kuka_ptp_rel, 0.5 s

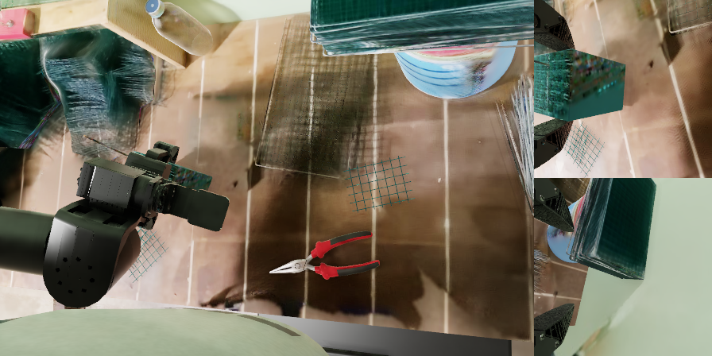R joints 20 -7 -28 -154 18 71 61, 367 -331 294, 77 23 -59, 27 -96 -2, 92. L joints -48 50 -113 -125 -80 81 -102, 243 272 94, 11 37 -92, -96 28 0, 80. Camera 156 -210 805, 13 38 -92, 5 -93 -38

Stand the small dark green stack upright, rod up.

L: PTP_REL {A1 1.39, A2 1.17, A3 -0.33, A4 1.42, A5 -1.71, A6 -6.53, A7 3.52}
L: GRIP(64.7)
